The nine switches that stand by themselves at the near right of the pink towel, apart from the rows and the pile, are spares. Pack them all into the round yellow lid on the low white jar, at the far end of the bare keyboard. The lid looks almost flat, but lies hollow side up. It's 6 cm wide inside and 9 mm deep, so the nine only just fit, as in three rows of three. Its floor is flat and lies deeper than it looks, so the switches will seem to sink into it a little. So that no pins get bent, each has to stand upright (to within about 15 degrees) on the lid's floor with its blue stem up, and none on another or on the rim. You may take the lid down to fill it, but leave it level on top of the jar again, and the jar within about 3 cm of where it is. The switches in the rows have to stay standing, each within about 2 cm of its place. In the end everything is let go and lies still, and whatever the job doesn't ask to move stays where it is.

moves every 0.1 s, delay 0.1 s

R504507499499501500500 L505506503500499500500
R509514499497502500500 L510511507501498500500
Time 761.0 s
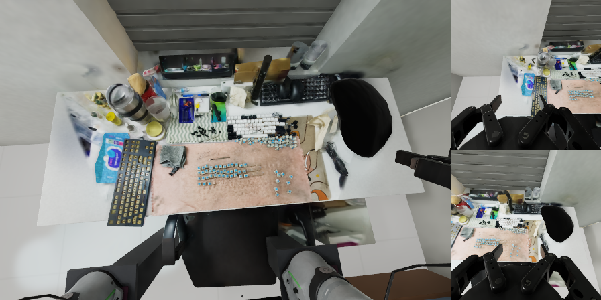C577 R587567267499588547600496509088e582522116 L381570252496588548600501506089e407522104

R516526498495503501500 L518520513501496500500
R524535498493504501500 L526528519502494500500
R528536498493505500500 L529530520502494500500
R531539499492505499500 L532532522501493499500
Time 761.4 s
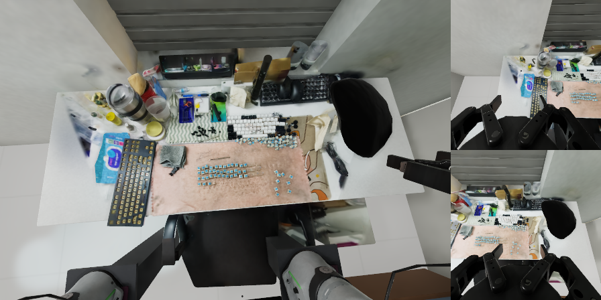C577 R591575265498591542600499506088e581520118 L386577256493587549599503510089e408521105

R532540500492504499500 L533533523501493498500
R533541500492504499500 L535534525502493498500
R526530501494502499500 L527525519501495498500
R525531501494502499500 L528526519501495498500
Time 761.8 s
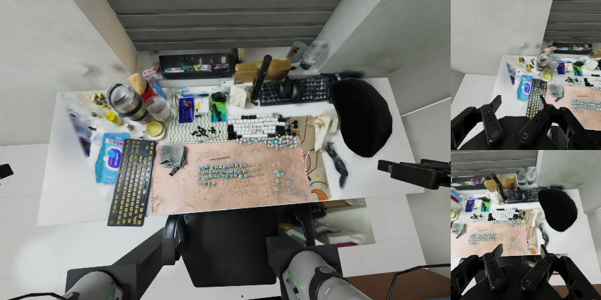C577 R598587264499594534600500501088e580515123 L394586261489586550599503516089e410516111

R525533500494503499500 L529527520501494498500
R528539499493503499500 L534531523502494498500
R523530499495502499500 L527526518501495498500
R522532499494502499500 L527528519501495498500
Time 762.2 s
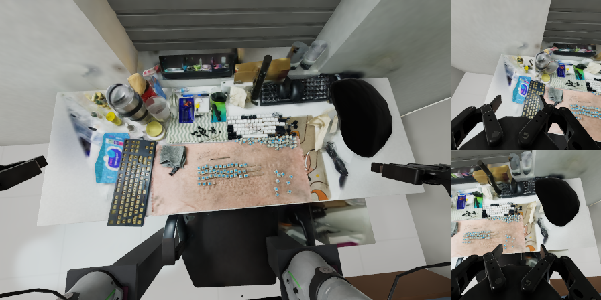C577 R603596263499596528600501497088e580510130 L401593265486585551598504521089e412510118

R521534499494502499500 L527529521501494498500
R523539497493503499500 L529532523502492498500
R520531498495502498500 L522526519501494498500
R519533498494502498500 L522527520501494498500
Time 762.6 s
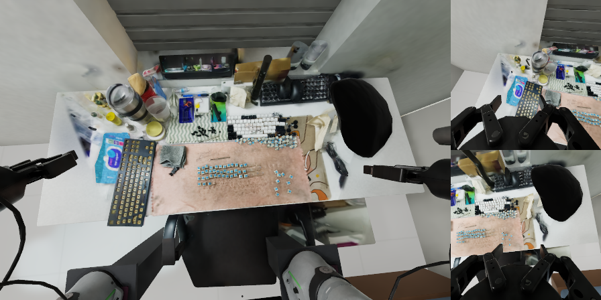C577 R606606262500598521600502494088e580504138 L409602269483584552597503526089e416505128

R517535498494502499500 L525527523501493498500
R518540496493503499500 L529530527501492498500
R516531497495502499500 L524523523501494498500
R514533497495503499500 L526525524501495498500
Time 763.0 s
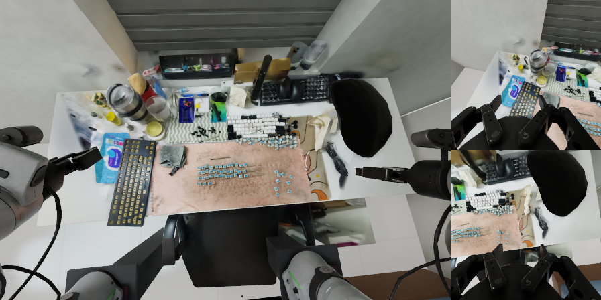C577 R609616261500599515600502491088e581500147 L415609274480583552595503532089e423502139

R513534497494503499500 L527526525501494498500
R513539496493504499500 L531531527501493499500
R512530497495503499500 L525523522501495498500
R511532497495504499500 L526524523501495498500
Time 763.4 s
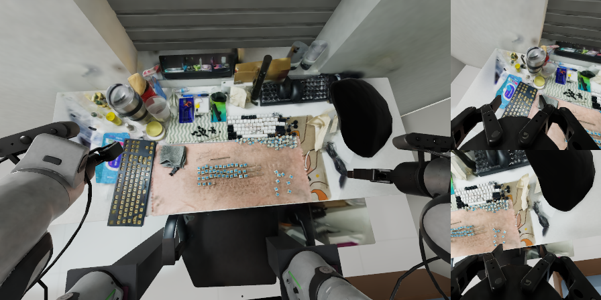C577 R610626259499600509599502489088e583497157 L421618278476582552593504537089e431501150

R510533497495504499500 L527525524502495497500
R509537496494505499500 L531530526502494498500
R508534497494505499500 L531533528502493498500
R507530498495504499500 L529534529503493498500
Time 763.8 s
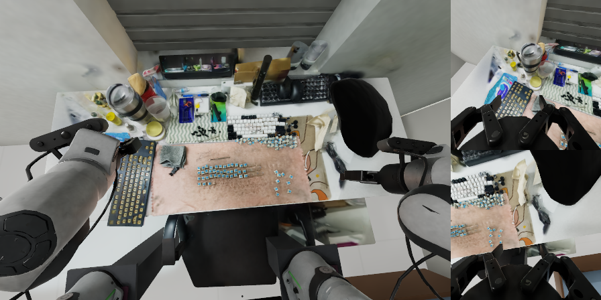C577 R611635257499600503599501486088e584495168 L429626284474582551591503542089e439504161

R506523500496503499500 L524531528503493499500
R506514503498503499500 L517532530503493500500
R505506505 L513534531504493501500
R505501506 L509529528504494501500
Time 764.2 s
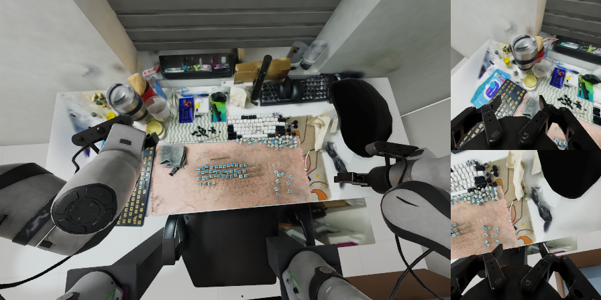C577 R612641256500600499599500484088e586494175 L435637290473582550588501547089e448510173

R504499506 L505532529504495501500
R503499506 L503532529503496501500
R503499505 L502528526503497500500
R503500505 L500526525503498500500
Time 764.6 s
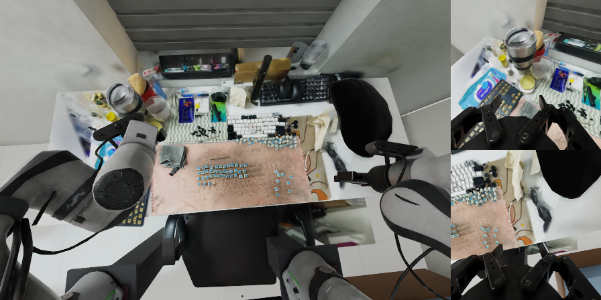C577 R612641257500600500599500484088e586494177 L436646296470581550587501550089e454516181

R502500503 L499523523503498500500
R501500502 L499521521
L500519519
L501515517
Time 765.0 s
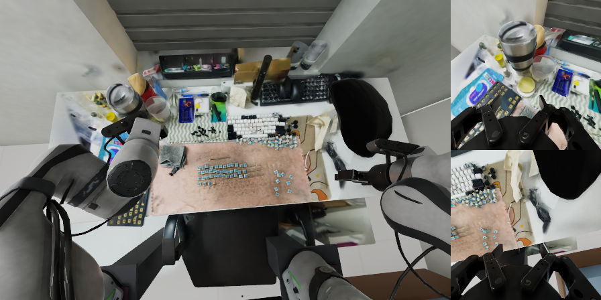C577 R613641258500600500598500483088e586494177 L435652300469581550586502550089e457521188

L501512515
L502511513
L501511513
L501511512
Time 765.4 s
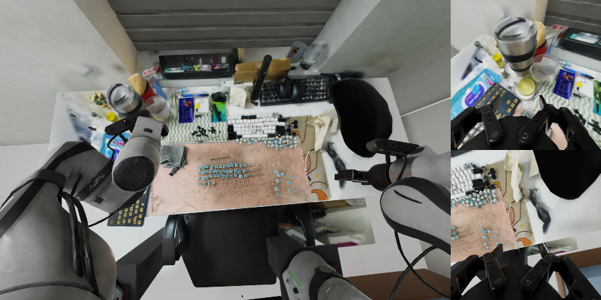C577 R613641258500600500599500483088e586494177 L434655302469581550586502550089e458524191

L501511513
L501509512
L502507510
L503505508
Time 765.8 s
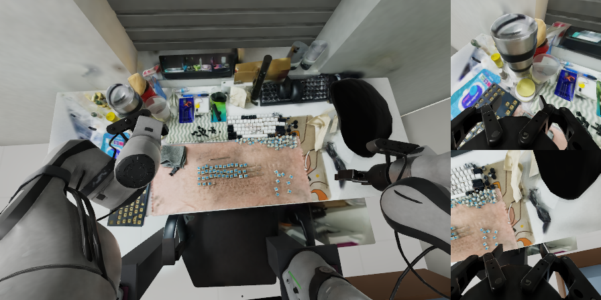C577 R613641258500600500598500483088e586494177 L433657303469581550586502550089e459526193

L504504507
L504504507
L504503507
L503503506
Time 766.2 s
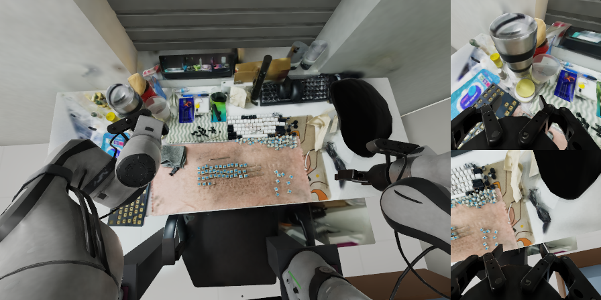C577 R613641258500600500598500483088e586494177 L434657304469581551586501551089e459526194

L501502504
L500501503
L500500501
hold
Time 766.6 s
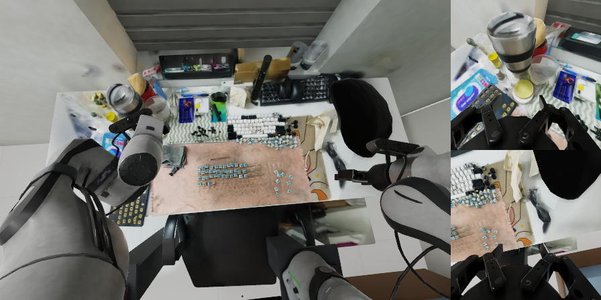C577 R613641258500600500598500483088e586494177 L434658305469580551586500551089e460528194

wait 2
L499506502
L498513505
L496522510
L494528514
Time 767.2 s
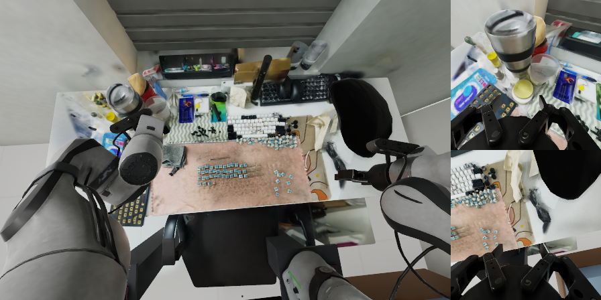C577 R613641258500600500598500483088e586494177 L434660306470581551586500551089e460530197

L493531517
L494531518
L495528517
L495524517
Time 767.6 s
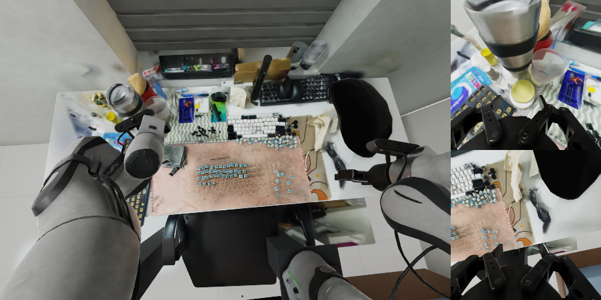C577 R613641258500600500598500483088e586494177 L432669310470581550586500552089e461536203

L496519515
L496515513
L497511512
L498509510
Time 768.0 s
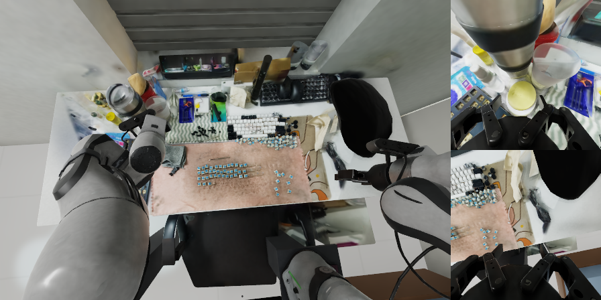C577 R613641258500600500599500483088e586494177 L430675313469581551586500552089e461541208

L500505508
L501503506
L501501504
L501500503
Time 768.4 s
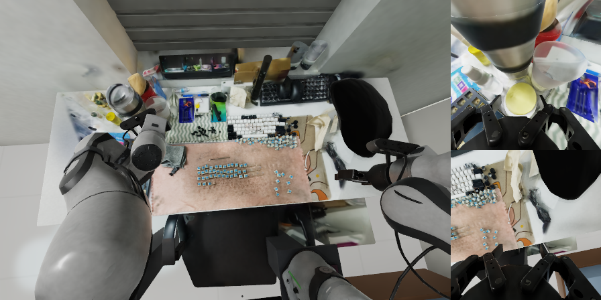C577 R613641258500600500599500483088e586494177 L430677314469580551586500552089e461543209

L501499503
L501499502
L501499502500501500460
L500499501500501500460
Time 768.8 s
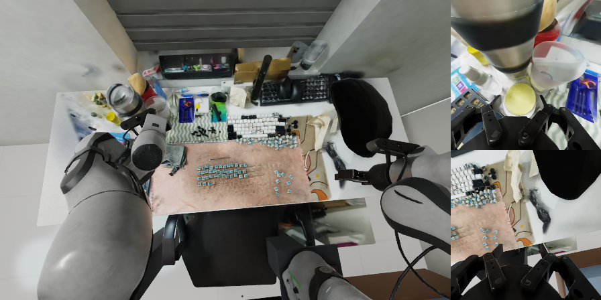C577 R613641258500600500599500483088e586494177 L430677314469580551586500551086e461543210

L500500501500501500460
L500500500500501500460
L500500500499501500460
L500500499499501500460
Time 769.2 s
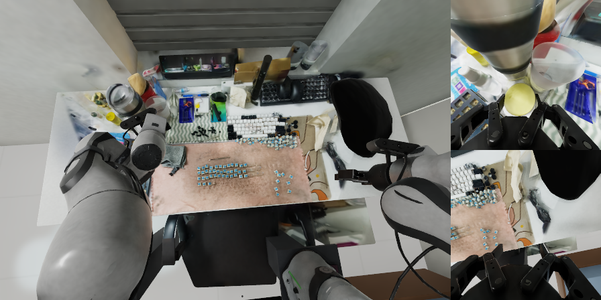C577 R613641258500600500599500483088e586494177 L430676315470580551586499551071e461544210

L500500499499501500460
hold
hold
hold
hold
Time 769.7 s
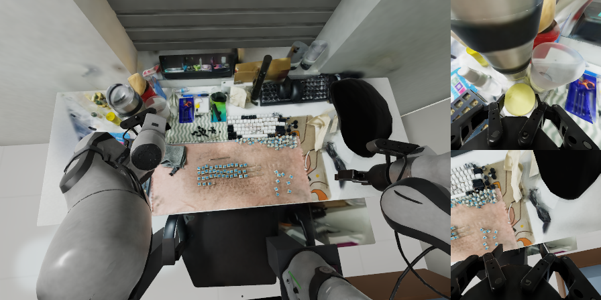C577 R613641258500600500599500483088e586494177 L430676315470580552586500551071e461543210

L502493495
L504485491
L508474486
L511464480
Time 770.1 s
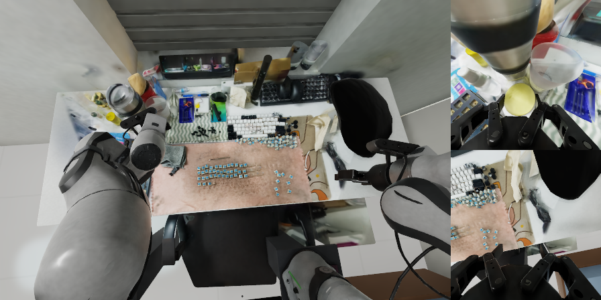C577 R613641258500600500599500483088e586494177 L431675315471580552587499550071e461542208

L520460474499501501490
L528461469499502502490
L525470471
L529479472499505502490
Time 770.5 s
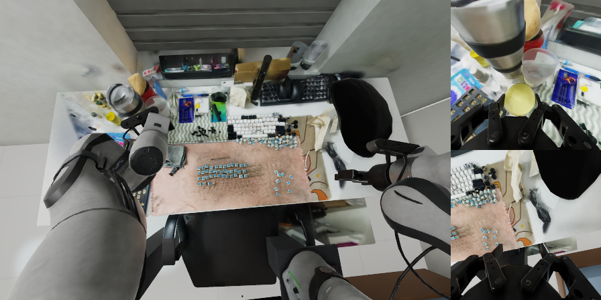C577 R613641258500600500599500483088e586494177 L439666311473580553588499547071e462536202

L531486475499508501490
L532490478499510502490
L535490480500512501490
L540491481500514501490
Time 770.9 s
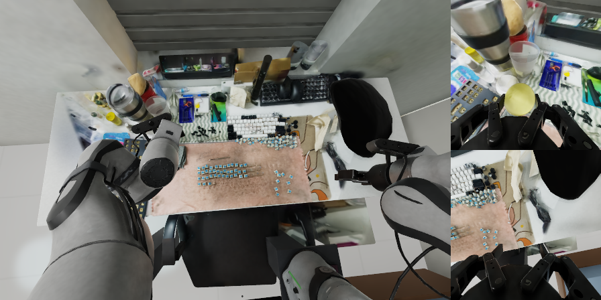C577 R613641258500600500599500483088e586494177 L450665305478581555593500538071e464533195

L541491481501515501490
L543493481500515500490
L544494481500515500490
L545494482500515500490
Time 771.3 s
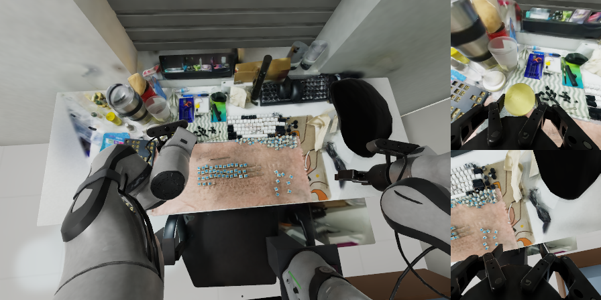C577 R613641258500600500599500483088e586494177 L464665301487581558597500523071e465533191

L531494487500511500490
L533494488500511501490
L536494489501512501490
L544494488501514500490
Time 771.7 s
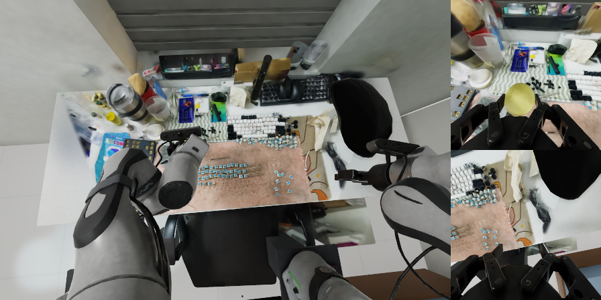C577 R613641258500600500599500483088e586494177 L474665298494581559599500510071e466532189

L535495489501511500490
L536496489501511501490
L538496489501512501490
L544496489501514501490
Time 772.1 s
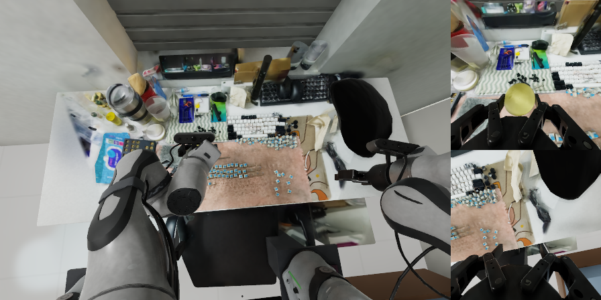C577 R613641258500600500599500483088e586494177 L486665295502581559600500498071e466533188

L535496491501511501490
L536497491501511501490
L538497491501513501490
L544498489501515500490
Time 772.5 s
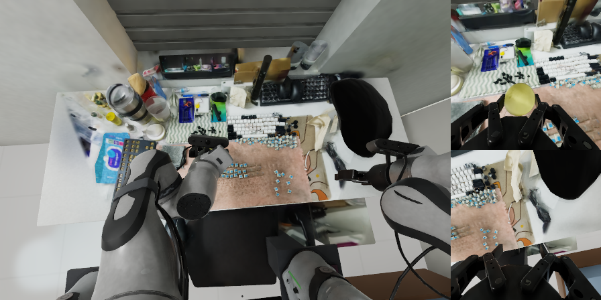C577 R613641258500600500599500483088e586494177 L497665292509581558599500485071e467533187

L534498492501511500490
L535499493501511500490
L537500494501512501490
L544501493501515501490
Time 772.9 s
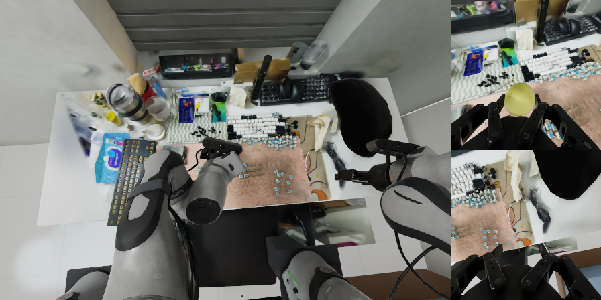C577 R613641258500600500599500483088e586494177 L509664289516581557596500473071e467533187

L534501495501511500490
L535502495501512500490
L537503494501513500490
L544504492501515501490
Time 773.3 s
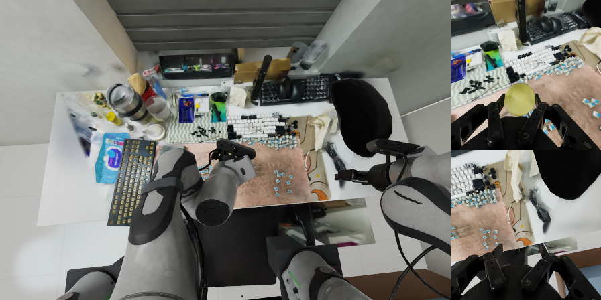C577 R613641258500600500599500483088e586494177 L520664286524581554592499461071e467534189

L534504495501511501490
L536505495501511501490
L538506494501512501490
L544507492501514501490
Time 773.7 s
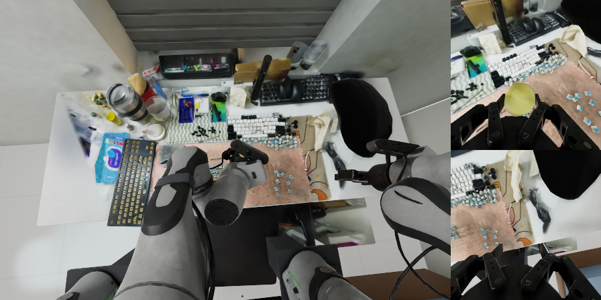C577 R613641258500600500599500483088e586494177 L531664283531580551586499449071e466535192

L544515493501514501490
L539521495501513502490
L528523497501509502490
L517527500501505503490
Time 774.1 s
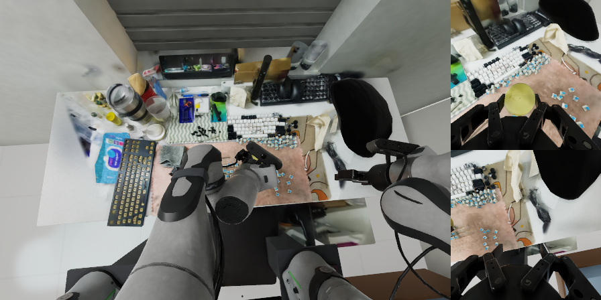C577 R613641258500600500599500483088e586494177 L543666280538580546579498438071e467539196

L510528500501503503490
L506524500
L505522499
L504520500
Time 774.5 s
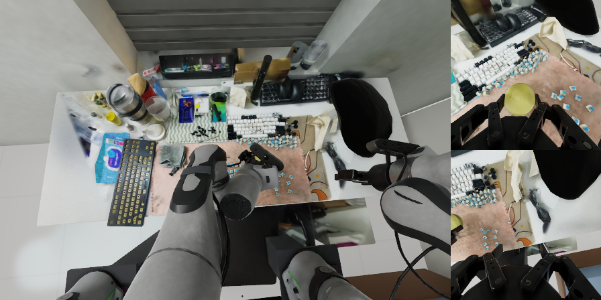C577 R613641258500600500599500483088e586494177 L544672281538581545577499437071e468543198

L504518500
L503516500
L503515500
L503515499
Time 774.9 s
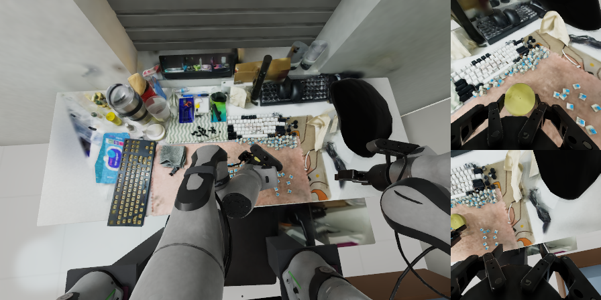C577 R613641258500600500599500483088e586494177 L544675281538581545577500436071e469546198

L504515499
L504515499
L504513499
L504510500
